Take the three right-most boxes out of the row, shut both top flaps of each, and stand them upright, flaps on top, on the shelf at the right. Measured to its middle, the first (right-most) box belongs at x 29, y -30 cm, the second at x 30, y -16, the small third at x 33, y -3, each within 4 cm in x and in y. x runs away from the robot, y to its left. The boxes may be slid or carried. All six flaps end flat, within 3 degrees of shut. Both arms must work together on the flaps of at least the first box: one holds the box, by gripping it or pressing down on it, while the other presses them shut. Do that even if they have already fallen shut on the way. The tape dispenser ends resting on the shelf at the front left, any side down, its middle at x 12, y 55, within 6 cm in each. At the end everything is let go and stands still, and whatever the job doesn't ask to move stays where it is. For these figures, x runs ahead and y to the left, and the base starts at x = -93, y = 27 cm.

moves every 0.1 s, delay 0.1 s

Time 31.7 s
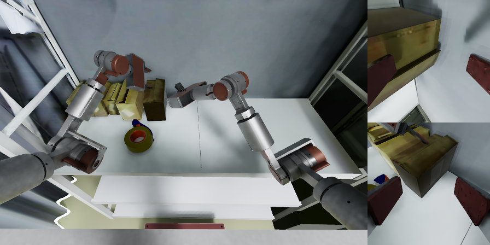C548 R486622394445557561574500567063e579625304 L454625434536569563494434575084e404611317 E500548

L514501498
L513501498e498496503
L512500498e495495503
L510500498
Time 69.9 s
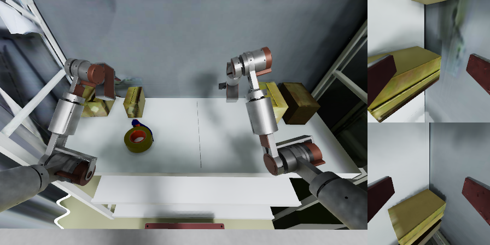C548 R557626410522575562502436577084e574618307 L412633423510576564496436576084e394623308 E500548

L502537505
L504538503
L504534501
L511525501500502499500
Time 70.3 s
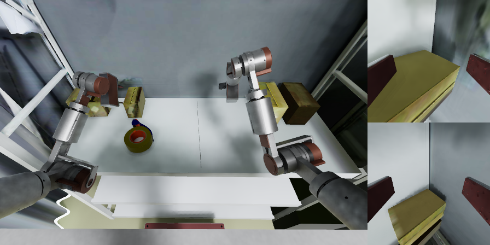C548 R557626410522575562502436577084e574618307 L412647424511575565494435576084e394628304 E500548

L518516501500504498500
L522509500500505497500
L525506500500505497500
L535503498500505497500
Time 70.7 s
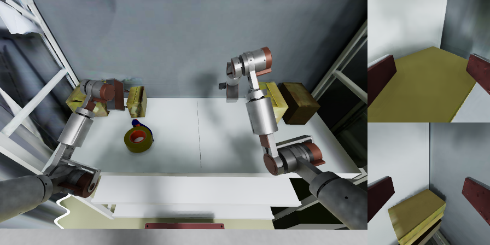C548 R557626410522575562502436577084e574618307 L420653424517575564496435576084e397630302 E500548

L544501496500506496500
L551500496500506495500
L554500495500506495500
L555500495500507495500
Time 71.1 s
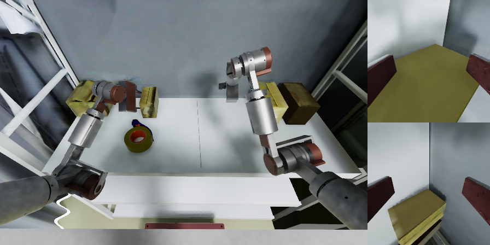C548 R557626410522575562502436577084e574618307 L437654423526574563499436576084e403630302 E500548

L555499495500507495500
L555499495500506495500e510496503
L555499495501506495500e507496504
L555499494501505495500
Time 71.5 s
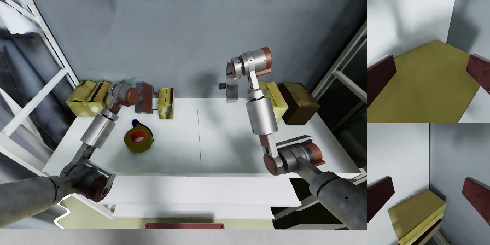C548 R557626410522575562502436577084e574618307 L464655420539571559502436577084e411629302 E500548

L555499494500504495500
L556499495500505495500e514491506
L555499495500505495500e509489509
L554498495500504495500
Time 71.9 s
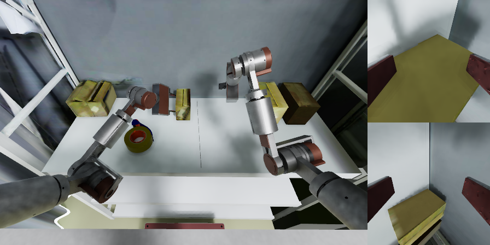C548 R557626410522575562502436577084e574618307 L488655418548568556502435576084e418627304 E500548

L553499495500504495500
L554498495500504495500e516485509
L555498494500504495500e514481511
L543498496500504496500
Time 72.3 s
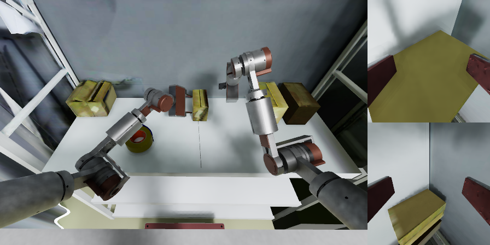C548 R557626410522575562502436577084e574618307 L511655415556564553502436576084e425621306 E500548

L532498497500503497500
L517498499
L505498500e497496504
Le494497504
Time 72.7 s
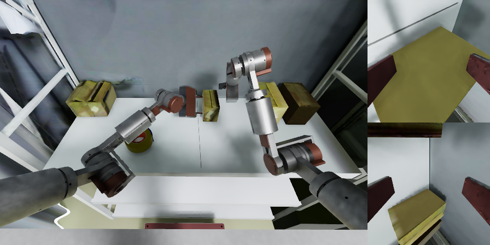C548 R557626410522575562502436577084e574618307 L523654414560562551502435576084e431617308 E500548

hold
hold
hold
L489495499
L479491497
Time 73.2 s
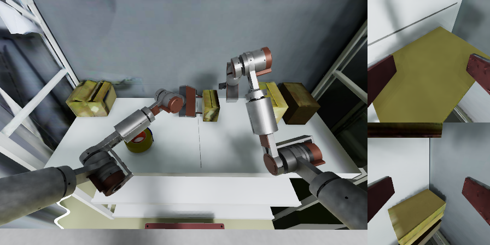C548 R557626410522575562502436577084e574618307 L522653414561561551502435576084e427617309 E500548

L464485494
L452478491500499501500e450511503
R488501501500499500500 L445471487501496505500e448507503
R477502501 L444467483502494509500
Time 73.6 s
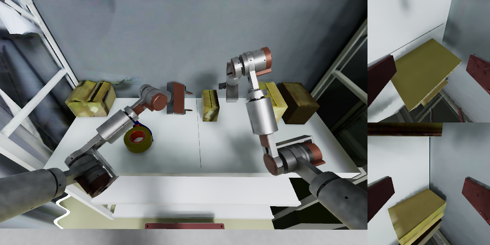C548 R557626410522575562502436577084e573618307 L505645411559562552501435576084e413621309 E500548

R460503501501498500500 L444462482502493509500
R448504502501497499500 L446463480501493508500
R441505502500497499500 L450464481502493507500
R438506502500496500500 L452466483502494507500
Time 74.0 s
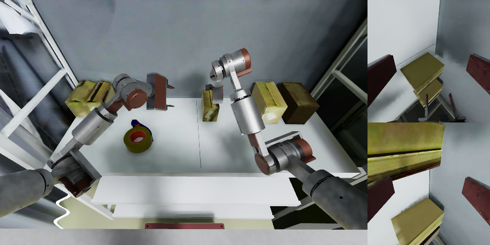C548 R539628411521575563499435576084e564614307 L482630402545567558501434575084e400623310 E500548

R448507502500496500500e479481501 L463474487501496506500
R459509502e485484502 L474482491501496504500
R476517503 L487490496e500500500
R488525504 L497498499e504501499
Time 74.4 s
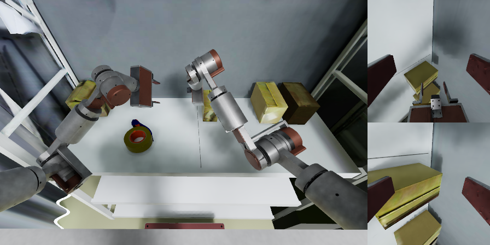C548 R519632413519574564496435576084e555607307 L468620397536569562501433574084e393621311 E500548

R498531504
R503536504
R505534502
R507528500
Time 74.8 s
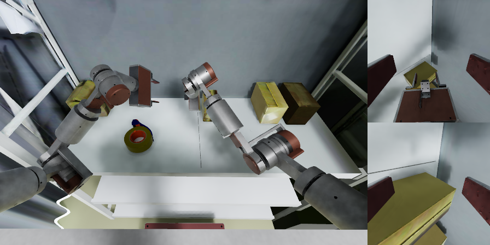C548 R518645414518574565496435576084e555610305 L468619397536569563501432574084e394621311 E500548

R513520499
R519512500500502500500
R524508502
R525505503500502500500
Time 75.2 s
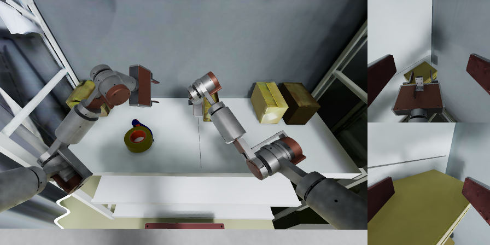C548 R524653415519574564497435576084e559615303 L468619397536569563501432574084e394621310 E500548

R535504507
R544502512500501500500e531508508
R551501514e535507509
R555500516500502500500
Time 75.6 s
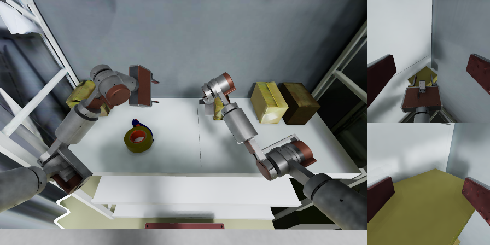C548 R540654418520574564499435576084e569620305 L468619397536569563501432574084e394621311 E500548

R553500516
R552501515
R542500510
R533500505500501500500
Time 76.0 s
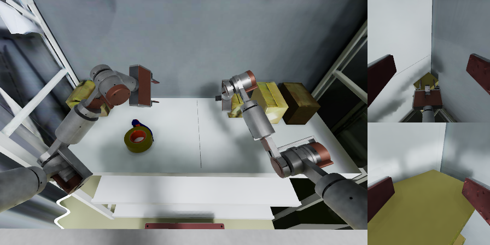C548 R562654425522574564500435576084e582622307 L468619397536569563501432574084e394621311 E500548

R526500502
R522500500
R502497498
R482494496e482497499
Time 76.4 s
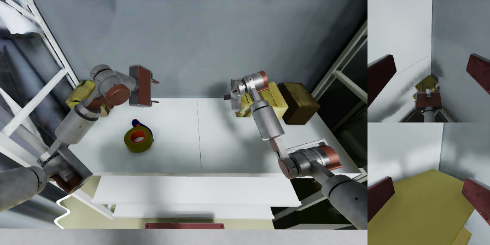C548 R571654425522574563500435576084e587623307 L468619397536569563501432574084e394621311 E500548

R476484490e479498498
R477476484
R477463476
R477454468
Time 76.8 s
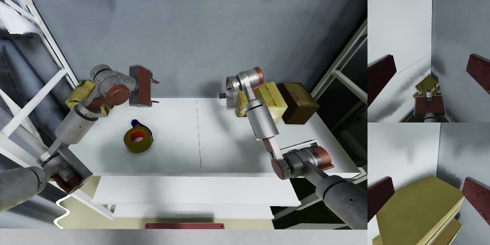C548 R562646420522574563501435576084e581623306 L468619397536569563501432574084e394621311 E500548

R477453467
R478454469
R482464476
R488475484
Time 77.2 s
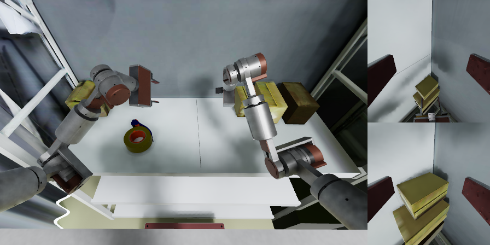C548 R553627406522574563501435576084e575621306 L468619397536569563501432574084e394621310 E500548

R494487492
R498496498
hold
hold
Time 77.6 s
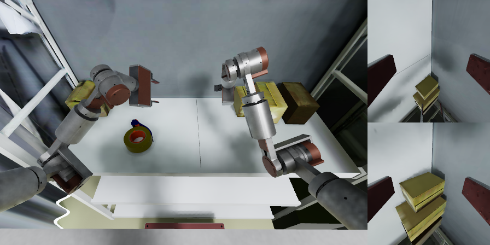C548 R551623403522574563501435576084e573619307 L468619397536569563501432574084e394621310 E500548

hold
hold
hold
hold
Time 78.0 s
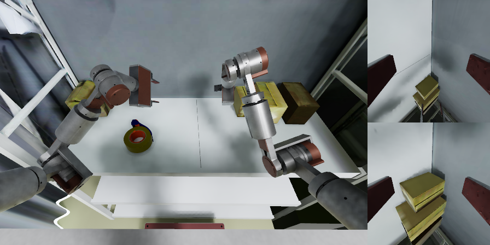C548 R551623403522574563501435576084e573619307 L468619397536569563501432574084e394621310 E500548

hold
hold
hold
hold
